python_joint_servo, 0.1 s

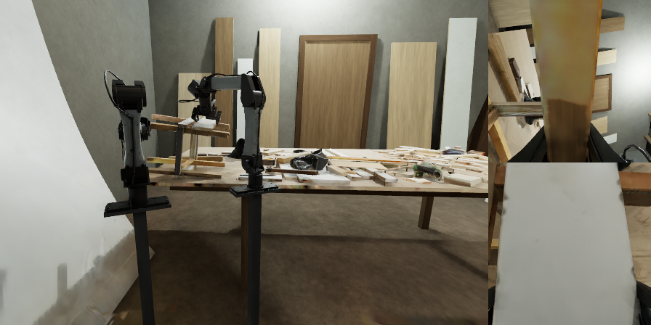R joints 28 89 92 -60 32 47, 373 -135 278, 66 -26 -71, -45 -89 -9, 98. L joints 0 75 29 53 28 -86, 387 155 265, 88 -46 9, -13 -6 99, 27. Camera -889 233 333, 89 -41 -20, -42 -91 1
right.servo_j([0.489, 1.554, 1.604, -1.046, 0.567, 0.826])
right.gripper.move(0.098)
left.servo_j([0.008, 1.310, 0.498, 0.919, 0.481, -1.507])
left.gripper.move(0.027)

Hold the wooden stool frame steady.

right.servo_j([0.490, 1.557, 1.665, -1.089, 0.564, 0.820])
left.gripper.move(0.001)
